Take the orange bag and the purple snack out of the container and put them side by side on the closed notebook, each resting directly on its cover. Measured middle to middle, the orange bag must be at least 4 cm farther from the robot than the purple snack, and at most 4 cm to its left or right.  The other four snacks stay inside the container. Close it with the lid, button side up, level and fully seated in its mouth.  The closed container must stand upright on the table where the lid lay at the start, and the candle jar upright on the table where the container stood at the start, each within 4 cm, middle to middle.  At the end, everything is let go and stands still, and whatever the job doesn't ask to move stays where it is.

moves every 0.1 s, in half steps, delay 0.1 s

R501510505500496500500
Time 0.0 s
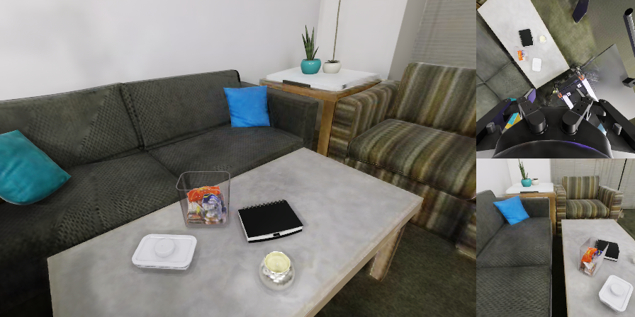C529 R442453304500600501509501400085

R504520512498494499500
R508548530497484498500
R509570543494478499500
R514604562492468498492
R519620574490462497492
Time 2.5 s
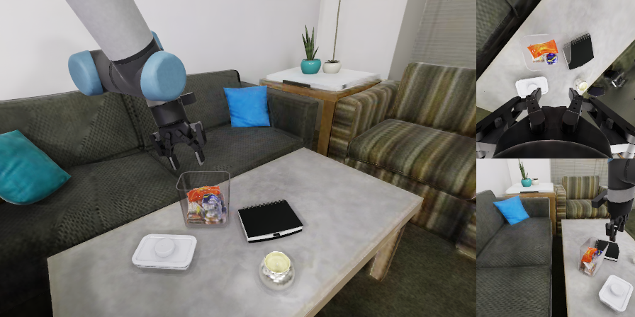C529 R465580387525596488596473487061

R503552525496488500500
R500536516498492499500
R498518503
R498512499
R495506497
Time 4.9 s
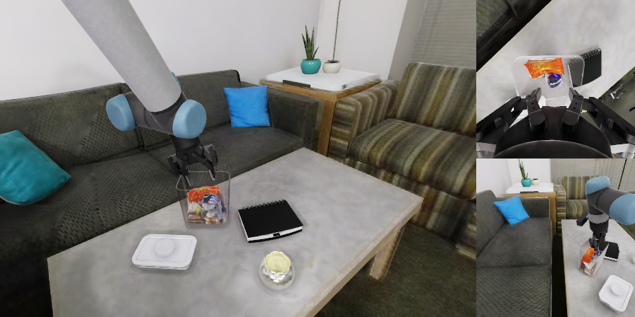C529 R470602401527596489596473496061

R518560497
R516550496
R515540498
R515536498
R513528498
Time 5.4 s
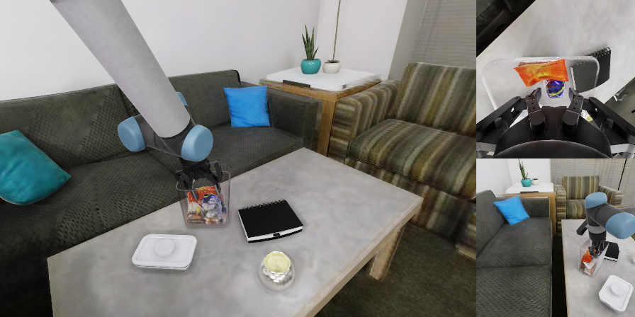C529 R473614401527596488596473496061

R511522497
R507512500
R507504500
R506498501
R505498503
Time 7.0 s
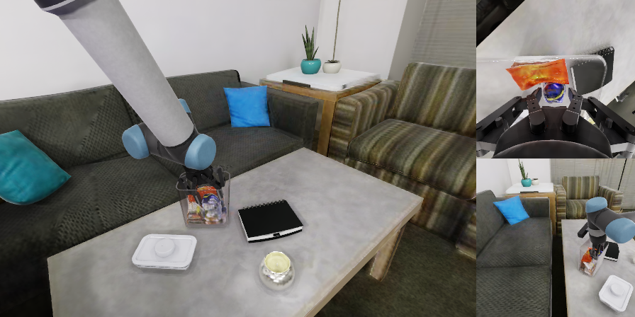C529 R474618400527596489596472496051

R500500500500500500481
R500500500500500500481
R500498500500500500482
hold
R500488500
R499478502
R501462503
R501452505
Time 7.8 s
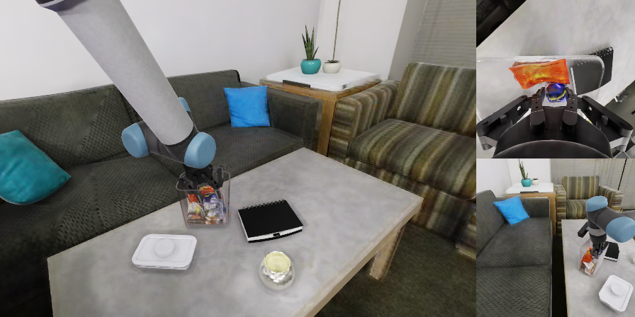C529 R474616400527596488596473497043

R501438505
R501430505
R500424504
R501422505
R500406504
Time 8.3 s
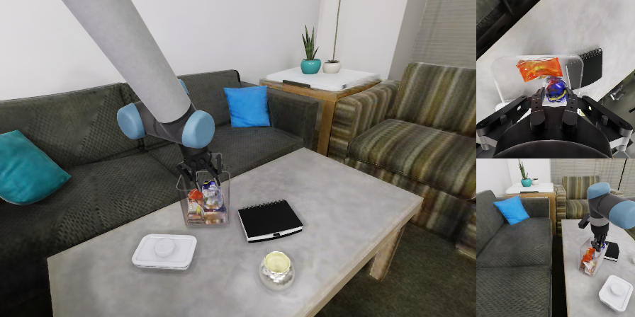C529 R474604400527596488596473497040

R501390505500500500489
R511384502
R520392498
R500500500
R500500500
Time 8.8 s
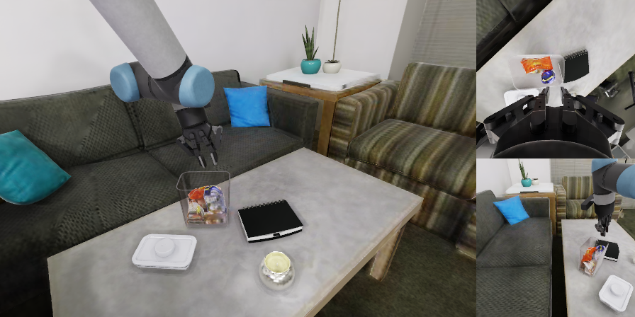C529 R476584400527596488596473497025

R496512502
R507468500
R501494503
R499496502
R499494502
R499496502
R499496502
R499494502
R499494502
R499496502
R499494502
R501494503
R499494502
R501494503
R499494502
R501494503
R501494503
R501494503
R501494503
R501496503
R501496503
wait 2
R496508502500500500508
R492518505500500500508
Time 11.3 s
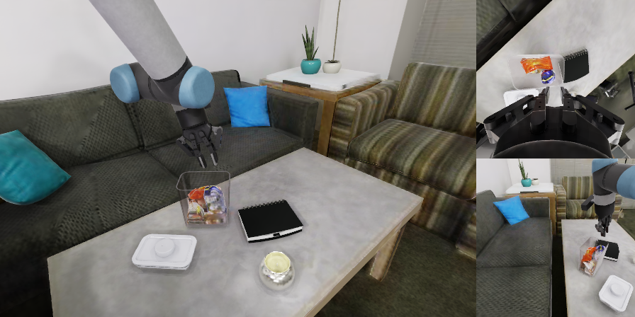C529 R476585400527596488596473497026

R485544510500500500528
R481564512500500500521
R483578509500500500529
R491578504500500500516
R500574496500500500510
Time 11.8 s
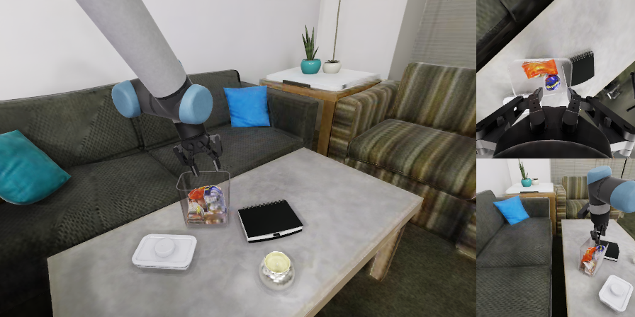C529 R474595402527596489596473497059

R507570492
R508556491
R508546491
R508540491
R508540491
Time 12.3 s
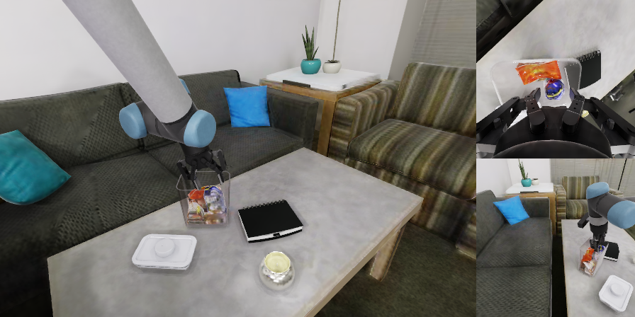C529 R475606402527596489596472497064

R505536491
R505532491
R501524494
R501516494
R499510495
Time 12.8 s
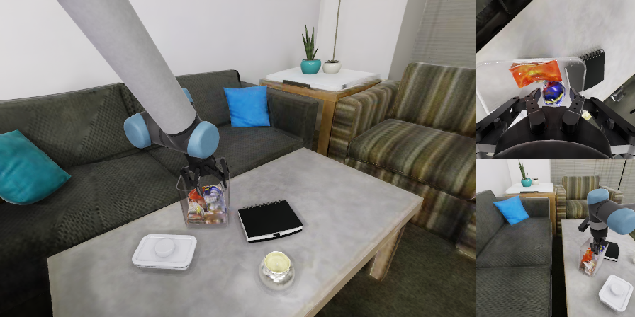C529 R477611401527596489596472497064

R499510495
R496510495
R496510495
R498506496
R498506496
R498506496
R499504497
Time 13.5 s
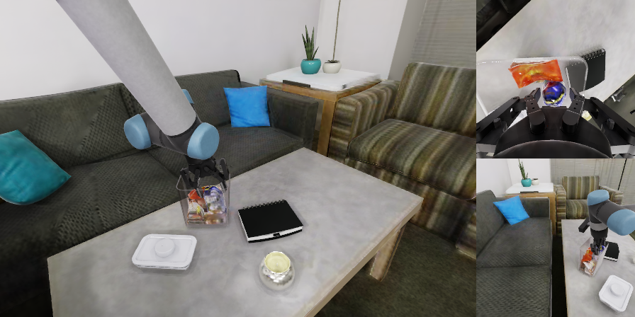C529 R477612401527596489596472497064

hold
hold
R498502499500500500461
R498502499500500500461
R498500499500500500464
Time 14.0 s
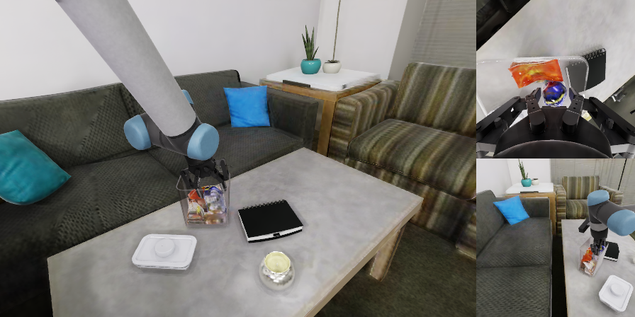C529 R477612401527596489596472497055

R499500497497500501477
R499500497497500501478
R500500500500500500478
R500494500
R500486500
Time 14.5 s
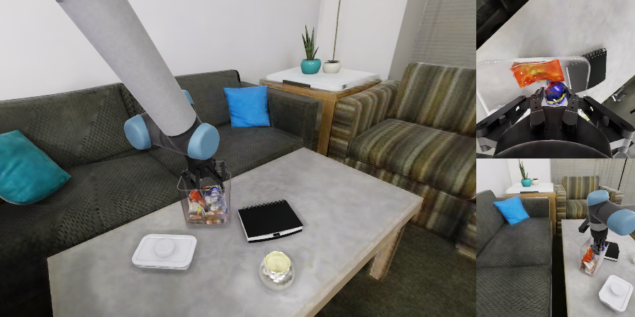C529 R476612401527596488596473497047

R500476500
R502470501
R502460504
R502454504
R502456504
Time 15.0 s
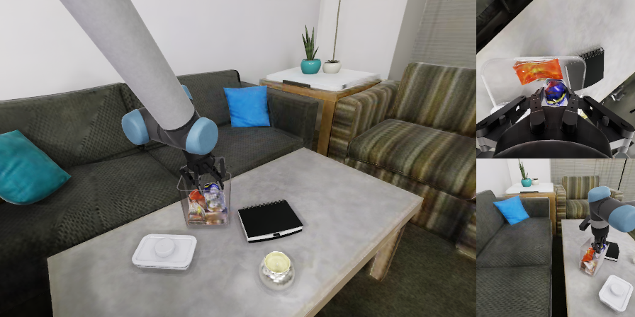C529 R476608400527596488596473497047

R502462504
R502476504
R502484504
R502490504
R502490504
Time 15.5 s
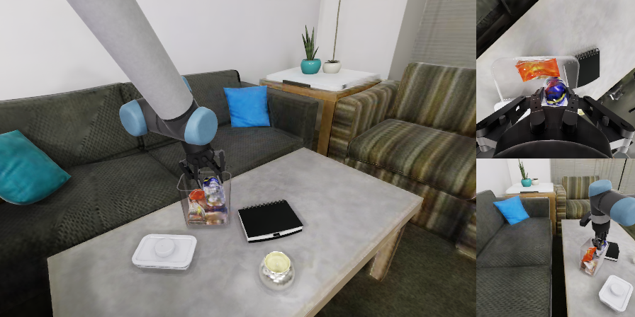C529 R476603400527596488596473497047

R502492504
R502496501
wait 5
R502486501
R502476501
R502460501
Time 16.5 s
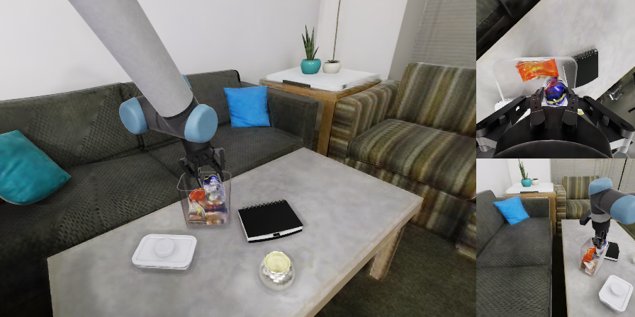C529 R476601400527596489596473497047

R499454502
R499442502
R499434502
R502420501
R504410500
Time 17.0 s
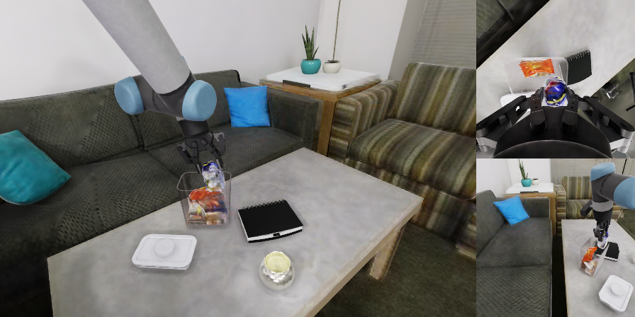C529 R477589401527596489596473497047

R526424492500494500490
R546444486500488500490
R579476473500478500490
R599490466500474500490
R612508460499468502490
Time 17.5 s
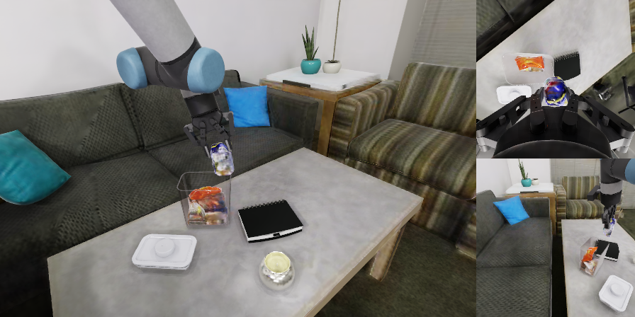C529 R486576398528596491596472505047

R608518460497468501490
R588544466499472502490
R570564472500480500490
R541592482500490500490
R522604490
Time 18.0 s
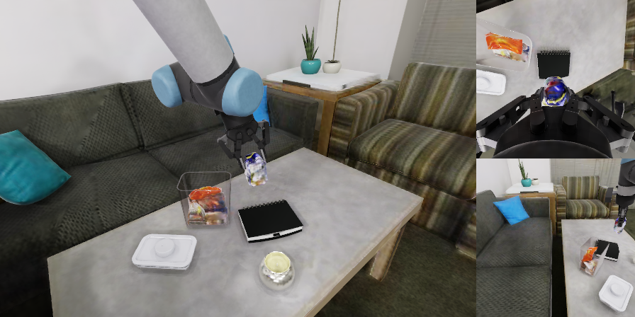C529 R507582391529596497593472525047

R505600496
R500588496
R498562496
R498548496
R498526496
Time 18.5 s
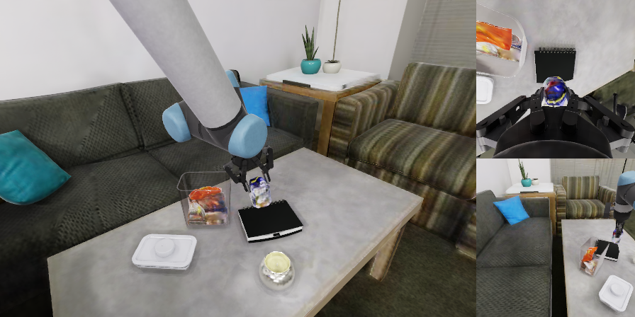C529 R509599391530595497593472525047

R498518496
R498510496
R498510496
R497508498
R498506499
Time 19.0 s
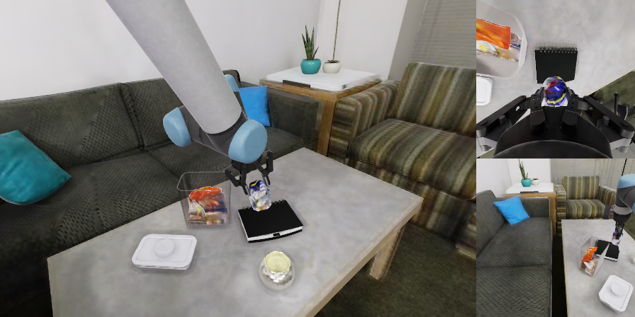C529 R509601390530595497593472525047

hold
hold
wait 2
R498512499
R498524499
R497550501
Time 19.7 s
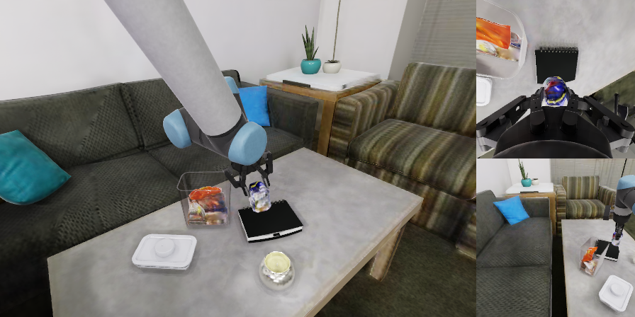C529 R509602390530595497593472525047

R497566501
R496564500
R496552500
R497534501
R499528502
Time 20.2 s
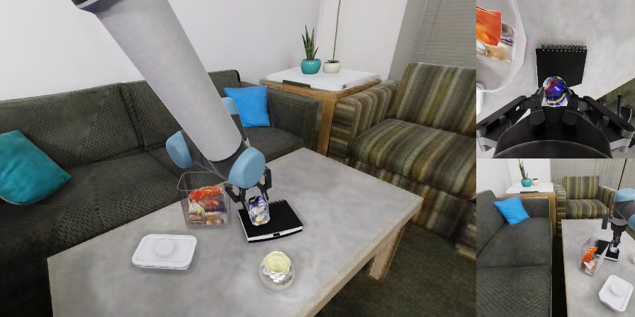C529 R509615390529596497593472525047

R499520502
R499518502
R497510501
R497504501
hold
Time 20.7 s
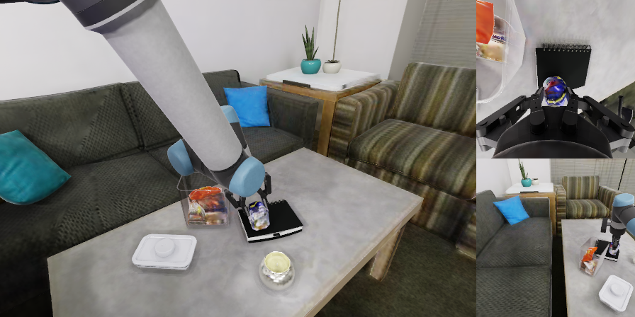C529 R509619390529596497593472525047

hold
R499500502500500500522
R499500502499500502522
R499500502499500502522
R497500501500500500513
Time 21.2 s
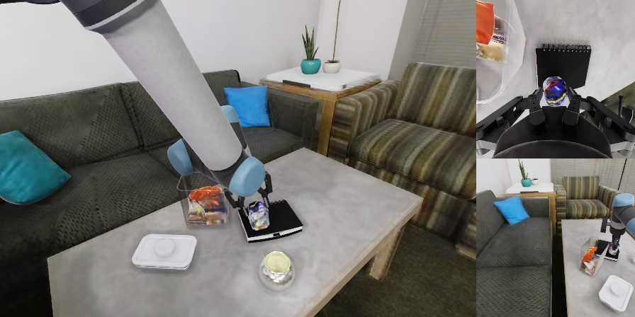C529 R508619390529596497593473526061

hold
hold
hold
R497490501
R495480501
R487456502
